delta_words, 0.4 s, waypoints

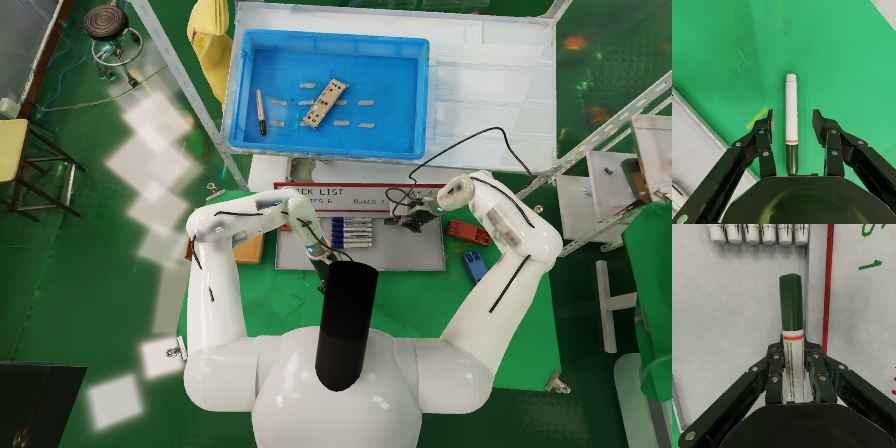R 249 1200 431, -21 97 12, 1 -12 99, 17. L 37 1192 180, 31 86 -40, -68 -9 -73, 46. Camera 1247, 1 94 33, 100 -1 0

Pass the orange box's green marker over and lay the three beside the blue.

R down 4 tipaway 0 close 17 L tipaway 0 open 1
